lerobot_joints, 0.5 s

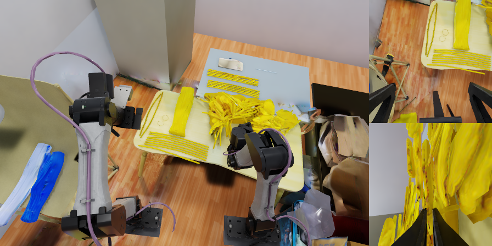R joints 15 121 35 67 40 97, 440 -228 70, 86 -44 -24, -26 2 -97, 7. L joints 12 73 90 -78 7 12, 274 267 316, 49 -2 -87, -4 -100 0, 90. Camera -84 42 919, 51 3 -86, 10 -100 2
{"right_j1.pos": 14.6, "right_j2.pos": 121.0, "right_j3.pos": 35.4, "right_j4.pos": 67.3, "right_j5.pos": 40.2, "right_j6.pos": 96.5, "right_grip.pos": 7, "left_j1.pos": 11.8, "left_j2.pos": 73.4, "left_j3.pos": 90.1, "left_j4.pos": -78.4, "left_j5.pos": 6.7, "left_j6.pos": 12.1, "left_grip.pos": 100}

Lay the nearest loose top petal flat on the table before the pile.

{"right_j1.pos": 14.4, "right_j2.pos": 120.9, "right_j3.pos": 30.5, "right_j4.pos": 74.8, "right_j5.pos": 32.8, "right_j6.pos": 93.6, "right_grip.pos": 3, "left_j1.pos": 11.8, "left_j2.pos": 73.4, "left_j3.pos": 90.1, "left_j4.pos": -78.4, "left_j5.pos": 6.7, "left_j6.pos": 12.1, "left_grip.pos": 100}
